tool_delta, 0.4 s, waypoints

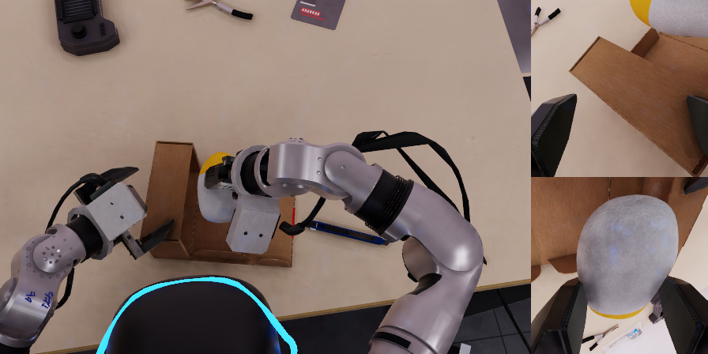R -45 682 280, -47 85 24, -88 -47 -3, 48. L -150 697 264, 55 52 65, 57 33 -75, 81. Camera 815, 1 92 39, 100 -1 0

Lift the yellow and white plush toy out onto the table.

R495489497499499500459 L488499500500495498501
